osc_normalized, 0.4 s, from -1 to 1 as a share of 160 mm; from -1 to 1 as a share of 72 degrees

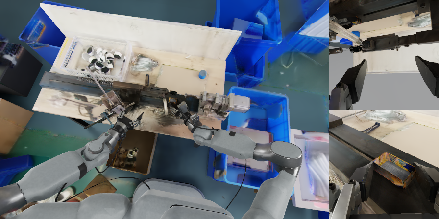R 573 99 60, 71 60 -38, 64 -76 0, 55. L 429 268 203, 85 -31 -42, 34 94 0, 63. Camera 160 77 1046, 33 6 -94, 17 -98 0

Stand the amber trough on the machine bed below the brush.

[0.027, 0.025, -0.040, -0.002, -0.002, 0.002, -0.36, 0.000, 0.000, 0.000, 0.000, 0.000, 0.000, -0.26]
